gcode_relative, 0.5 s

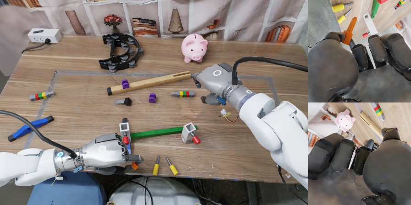R 501 -142 238, 35 -3 -94, -91 -26 -33, 27, tips -37 -146 233, -36 -182 233, -9 -140 134, 11 -142 126, 27 -153 114. L 293 63 131, 8 -53 -84, 53 -70 49, 13, tips -36 157 224, -37 178 225, -13 148 138, 9 151 137, 24 157 119. Camera 111 -3 786, 53 2 -85, 3 -100 0

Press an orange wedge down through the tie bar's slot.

T1 G91 G1 X0.0 Y0.0 Z0.0 A0.0 B0.0 C0.0 S29.8
T2 G91 G1 X19.9 Y48.2 Z2.2 A-7.0 B13.1 C13.7 S0.0
